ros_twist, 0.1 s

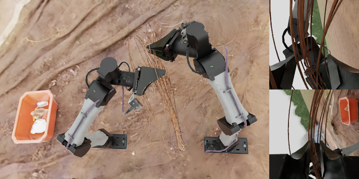R 333 24 805, 39 87 -30, -37 -15 -92, 18. L 226 -15 819, -14 -99 -7, 27 3 -96, 61. Camera -33 -64 1575, 25 18 -95, 4 -98 -18

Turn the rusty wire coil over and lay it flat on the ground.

right_twist: {linear: {x: 0.006, y: -0.005, z: 0.005}, angular: {x: 0.00, y: 0.00, z: 0.00}}
right_gripper: {position: 0.000}
left_twist: {linear: {x: -0.042, y: 0.135, z: 0.023}, angular: {x: -0.01, y: -0.02, z: 0.31}}
left_gripper: {position: 0.061}
